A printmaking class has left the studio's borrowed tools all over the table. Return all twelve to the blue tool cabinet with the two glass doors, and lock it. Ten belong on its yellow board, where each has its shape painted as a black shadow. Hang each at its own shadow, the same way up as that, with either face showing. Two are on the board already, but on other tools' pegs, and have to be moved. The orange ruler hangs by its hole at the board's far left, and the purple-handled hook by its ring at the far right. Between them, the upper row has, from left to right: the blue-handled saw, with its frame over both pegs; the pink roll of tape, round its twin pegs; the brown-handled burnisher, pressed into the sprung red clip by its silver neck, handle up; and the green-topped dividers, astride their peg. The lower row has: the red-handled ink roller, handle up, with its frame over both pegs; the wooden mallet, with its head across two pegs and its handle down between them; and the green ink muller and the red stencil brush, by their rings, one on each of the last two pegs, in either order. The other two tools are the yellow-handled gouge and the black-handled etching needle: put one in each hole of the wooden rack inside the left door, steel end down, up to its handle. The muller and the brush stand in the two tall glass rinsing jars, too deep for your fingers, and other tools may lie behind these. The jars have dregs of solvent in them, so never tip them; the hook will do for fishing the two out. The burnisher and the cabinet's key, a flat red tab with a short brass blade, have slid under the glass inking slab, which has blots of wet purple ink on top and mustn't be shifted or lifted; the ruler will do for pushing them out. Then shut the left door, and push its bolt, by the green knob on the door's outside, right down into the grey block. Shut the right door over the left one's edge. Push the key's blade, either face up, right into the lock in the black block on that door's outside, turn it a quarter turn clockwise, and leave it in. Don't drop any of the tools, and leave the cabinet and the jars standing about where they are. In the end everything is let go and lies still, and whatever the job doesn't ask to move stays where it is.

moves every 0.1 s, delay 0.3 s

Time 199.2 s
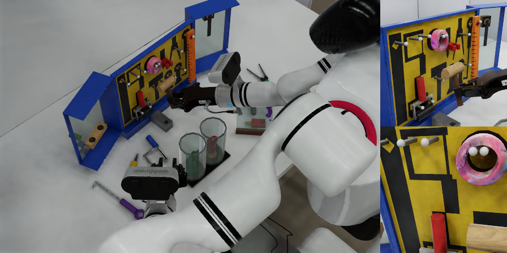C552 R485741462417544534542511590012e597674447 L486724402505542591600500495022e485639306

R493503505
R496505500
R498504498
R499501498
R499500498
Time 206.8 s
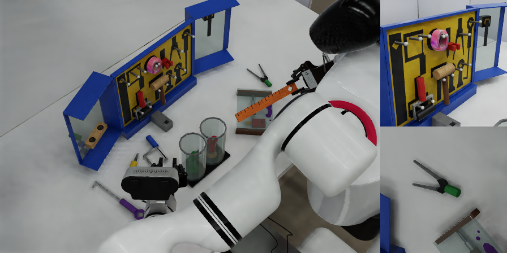C552 R568738463438576519541552425021e667658434 L486724402505542591600500495022e485639306

R548519496476522501490
R546517501478521500490
R533511507485516500490
R521504519494510500490
R504499509498503501490
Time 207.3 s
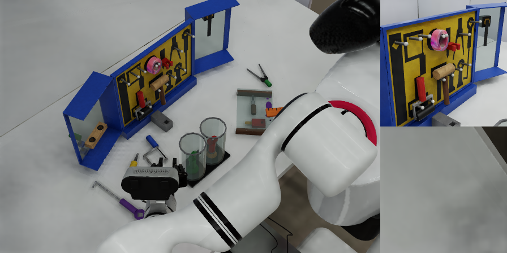C552 R592750453440580505500505400021e673641445 L486724402505542591600500495022e485639306

R501500503
R498499503
hold
hold
hold
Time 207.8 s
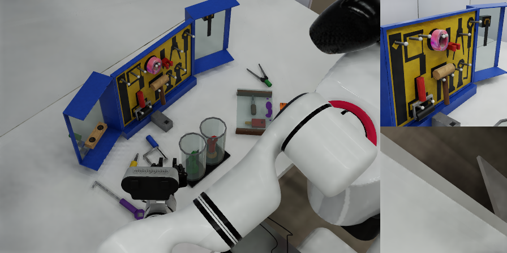C552 R598751457441580505491500400021e668635458 L486724402505542591600500495022e485639306

R501500491
R502501482
R503506476
R502509480
R500514488
R499520495e499519490
R491515499e499518489
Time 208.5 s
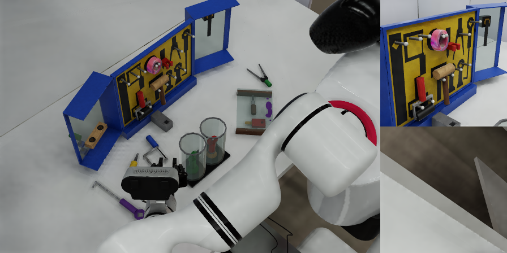C552 R598752450440580505492501400021e670638453 L486724402505542591600500495022e485639306

R486509498
R481505498
R477502499
R479500496
R484501495
